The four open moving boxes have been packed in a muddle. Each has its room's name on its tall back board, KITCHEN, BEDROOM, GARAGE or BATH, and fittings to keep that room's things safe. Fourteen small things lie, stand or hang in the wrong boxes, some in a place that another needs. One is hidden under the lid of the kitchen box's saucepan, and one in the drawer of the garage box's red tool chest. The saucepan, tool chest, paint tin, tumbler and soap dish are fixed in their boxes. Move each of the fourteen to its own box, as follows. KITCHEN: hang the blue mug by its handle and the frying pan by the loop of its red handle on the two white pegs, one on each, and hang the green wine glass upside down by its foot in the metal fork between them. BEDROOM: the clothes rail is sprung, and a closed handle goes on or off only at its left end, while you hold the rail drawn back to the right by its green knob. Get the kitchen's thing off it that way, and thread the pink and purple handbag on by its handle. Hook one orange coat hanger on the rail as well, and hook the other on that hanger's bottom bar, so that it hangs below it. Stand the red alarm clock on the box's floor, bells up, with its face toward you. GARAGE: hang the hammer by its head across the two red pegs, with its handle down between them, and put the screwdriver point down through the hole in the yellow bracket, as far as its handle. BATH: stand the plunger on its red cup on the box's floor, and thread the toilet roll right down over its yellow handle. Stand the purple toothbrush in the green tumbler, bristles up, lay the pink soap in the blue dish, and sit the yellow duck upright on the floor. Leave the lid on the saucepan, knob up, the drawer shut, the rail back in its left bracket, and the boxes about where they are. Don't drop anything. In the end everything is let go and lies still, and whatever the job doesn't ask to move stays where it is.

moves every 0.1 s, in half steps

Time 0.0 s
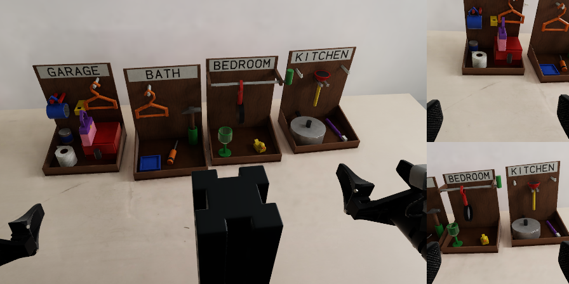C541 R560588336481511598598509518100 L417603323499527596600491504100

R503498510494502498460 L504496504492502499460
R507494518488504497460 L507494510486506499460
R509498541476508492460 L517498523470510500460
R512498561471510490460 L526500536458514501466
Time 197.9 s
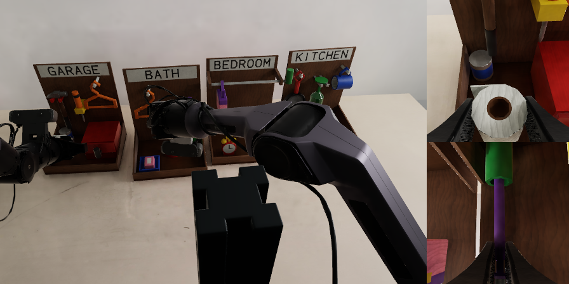C541 R484615413512549586401502512008 L403631396493550586600500508042

R498500498
hold
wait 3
R496502494
R495504490
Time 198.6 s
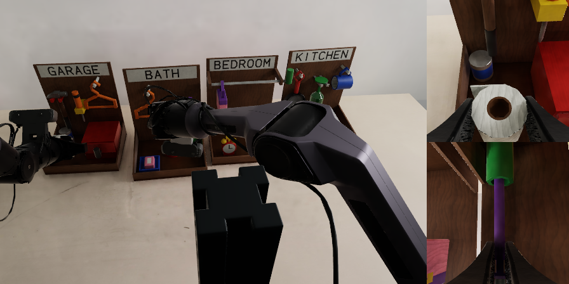C541 R484615413512549586401501513008 L403631396493550586600500508042

R497504492
R496504494
R496504494
R496504494
R496504494
R496504494
R496504494
R496504494
R496504496
R496504496
R496504496
R496502496
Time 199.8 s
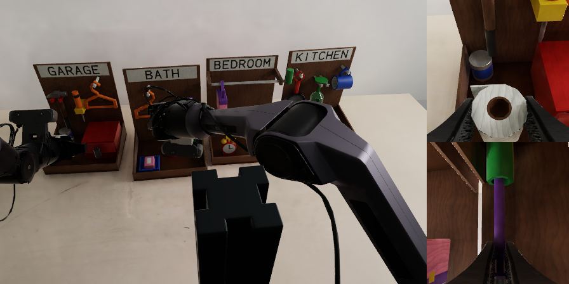C541 R484615412512548587401501513008 L403631396493550586600500508042

R496502496
R498502498
R498502498
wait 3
R498508500
R498514500
R498510500
R500506500
R500508500
R500508500
R500508500
R500508500
R500508500
R500508500
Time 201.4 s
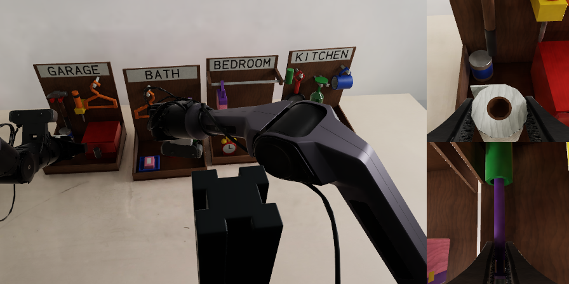C541 R484615412512548587401501513008 L403631396493550586600500508042

R500506500
R500506500
R500506500
R500506500
R500504500
R500504500
R500504500
R500504500
R500504500
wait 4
R498518500498500500492
R494530500498498500492
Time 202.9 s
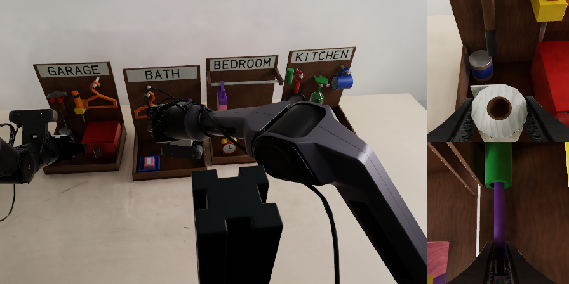C541 R483616412512549587401502512008 L403631396493550586600500508042

R492536499
R496532500
R498524500
R500516500
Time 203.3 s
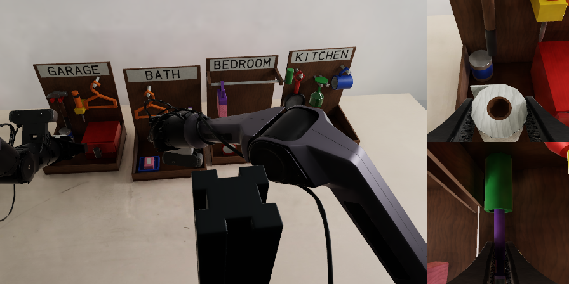C541 R484622412512549586401502512008 L403631396493550586600500508042

R500514502500500500492
R500512502
R500512502500502502492
R500512502
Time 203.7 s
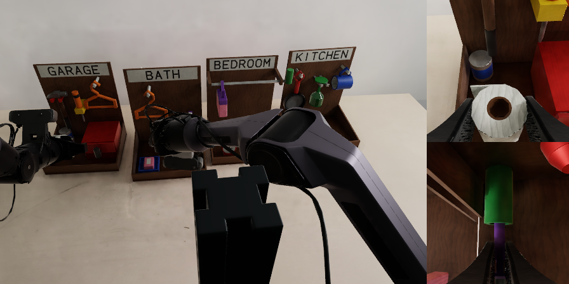C541 R484625411512550586401503512008 L403631396493550586600500508042

R500506504
hold
hold
hold
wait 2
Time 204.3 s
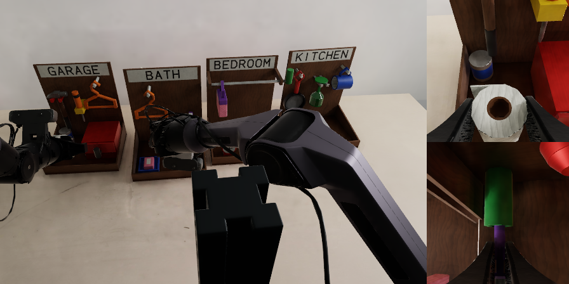C541 R484625411512550586401502513008 L403631396493550586600500508042

hold
R501500508496502504492
R503498514488502505492
R505498512488502503492
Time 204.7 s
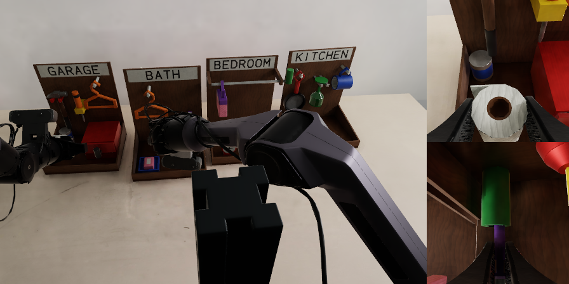C541 R483625412512552585401502513008 L403631396493550586600500508042

R504498506492502503492
R504500504
R506498504
R506498504
R506498504
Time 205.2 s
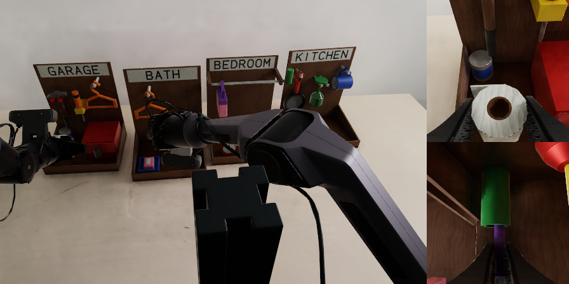C541 R483625412512554584401501514008 L403631396493550586600500508042

R504498504
R502498504
hold
hold
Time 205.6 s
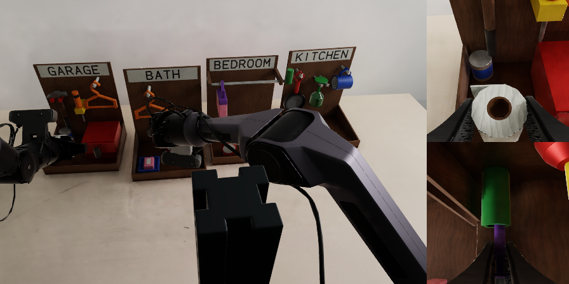C541 R483625412512554583401500514008 L403631396493550586600500508042

hold
hold
R502500500500500500520
R502500502500500500520
R502498500500500500515
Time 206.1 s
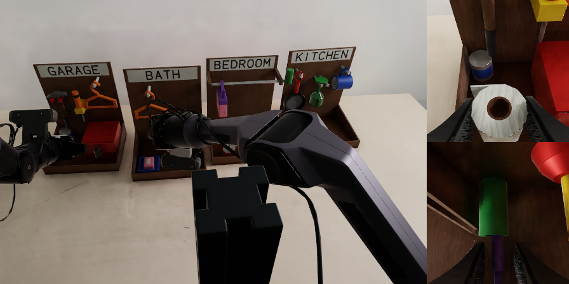C541 R483627412511556582401500513026 L403631396493550586600500508042

R506486502
R506480504
R506482504
R506482504
R506484502
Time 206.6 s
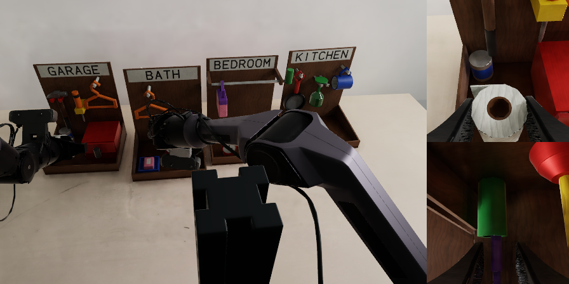C541 R483627412511556582401499513026 L403631396493550586600500508042

R504490502
R505486488
R506480474500504496500
R497470458500502500500
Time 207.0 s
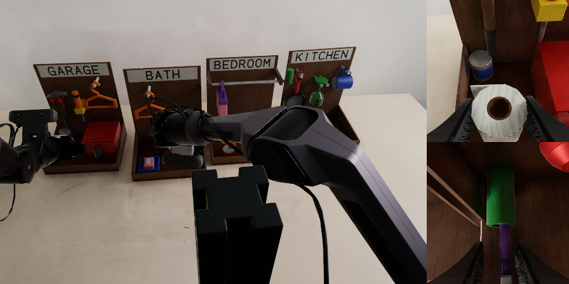C541 R485624411513555582401501515026 L403631396493550586600500508042

R485464445500498502500
R480464441497498518500
R485466445496500528500
R491472459491504550500
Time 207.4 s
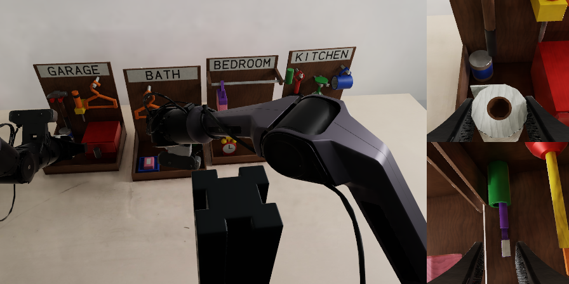C541 R484617403509556582401493515026 L403631396493550586600500508042

R492480471486504567500
R487484477481506579500
R487484481479508583500
R485482481479510583500
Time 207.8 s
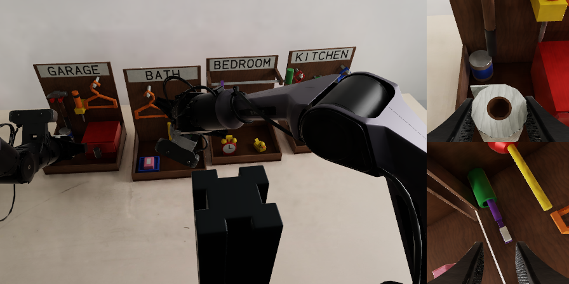C541 R485612399490562577412458522026 L403631396493550586600500508042

R481482481477510583500
R479484483475512581500
R477484484473512580500
R473486490471512580500
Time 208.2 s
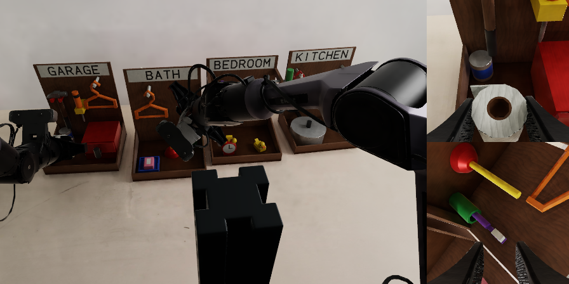C541 R484609398469563571438430535026 L403631396493550586600500508042

R468486496469512582500
R462482504469512582500
R459478509469512582500
R459482513467512580500
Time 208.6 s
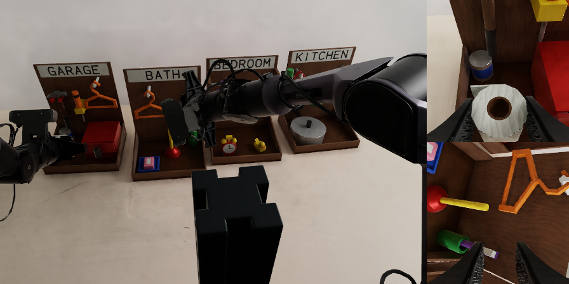C541 R480606399450556566475418551026 L403631396493550586600500508042

R461492514463510580500
R463502512459508578500
R465502512461504574500
R469498508468502560500
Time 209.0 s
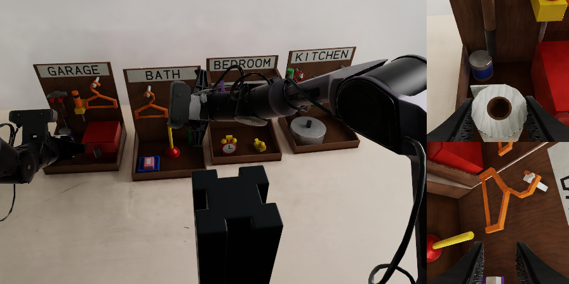C541 R477606402434546559509426567026 L403631396493550586600500508042

R473492508477500549500
R478490505486500531500
R482490503493498520500
R486490503497498512500
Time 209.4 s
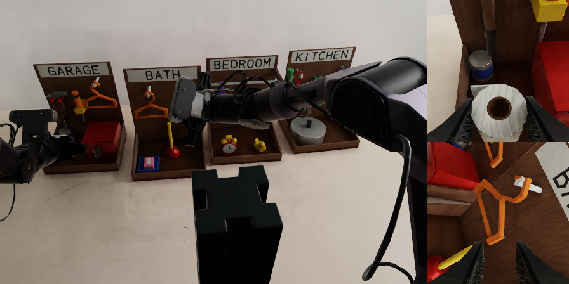C541 R475606403429541557519434572026 L403631396493550586600500508042

R488492503499498510500
R488494503499498508500
R488496501499498508500
R492496501500500506500
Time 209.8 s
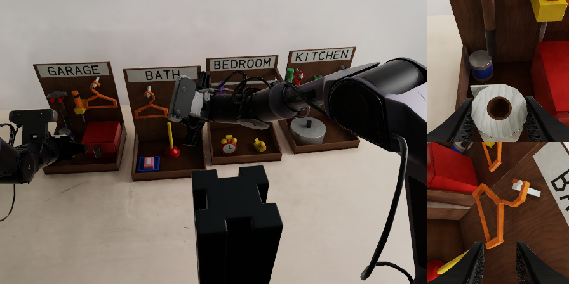C541 R475606403427540556520434573027 L403631396493550586600500508042

R494496502
R496496502
hold
hold
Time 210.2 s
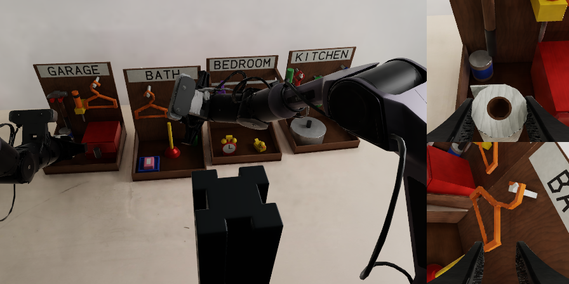C541 R474605403427539557522435573027 L403631396493550586600500508042

hold
hold
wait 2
R478502507
R459504517502502500500
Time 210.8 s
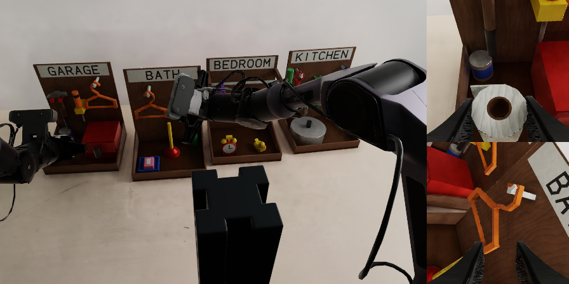C541 R472605404427538557522434572027 L403631396493550586600500508042

R450512527
R454522533
R470526528
R486528523496504498500
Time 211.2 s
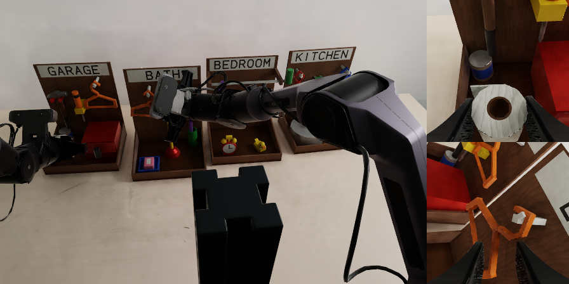C541 R464608408426536557523434572027 L403631396493550586600500508042

R499522512496504498500
R506516506
R508510505
R506506504
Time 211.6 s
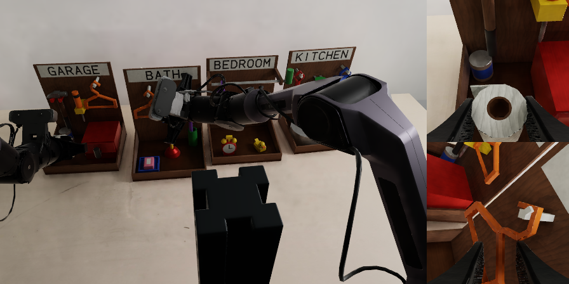C541 R464610409427537557523435572027 L403631396493550586600500508042

R506504502498502498473
R506504502498502498473
R506504504498502498486
R506504502498502498494
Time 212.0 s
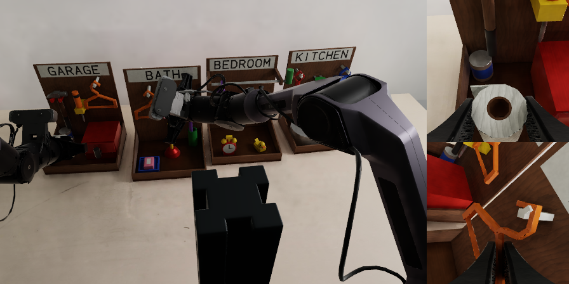C541 R464610409427537557524435572006 L403631396493550586600500508042

R506504502498502498494
R504504502500500498494
R504504502
R504502502
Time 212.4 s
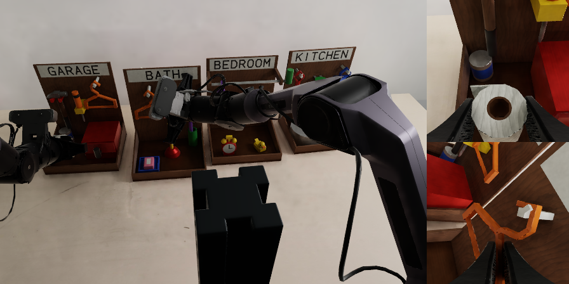C541 R464610409427537557524435572006 L403631396493550586600500508042

R504502502
R504502502
R504488502
R504474502502502500494
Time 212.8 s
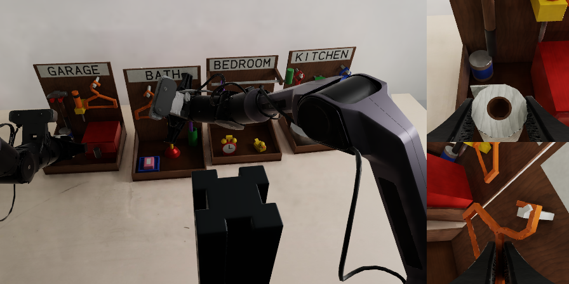C541 R464610409427538557523435573006 L403631396493550586600500508042

R504476502
R502480500500502500494
R500482500
R500484500
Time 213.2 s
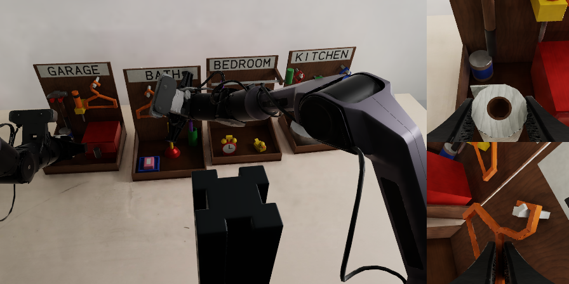C541 R465609409428539557523435573006 L403631396493550586600500508042

R498484500
R498484500
R498484500
R498486500
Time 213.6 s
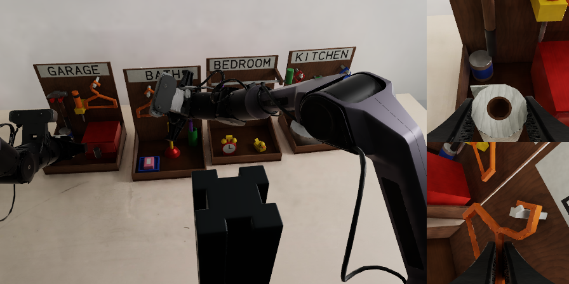C541 R465608409428539558523435573006 L403631396493550586600500508042

R498490500
R498494500
R498496500
R498496500
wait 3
R496494498
R494490498
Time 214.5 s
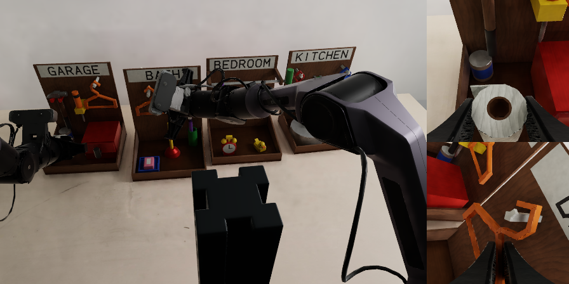C541 R465607410428538558524435572006 L403631396493550586600500508042

R496492498
R496496498
R496502498
R498502498
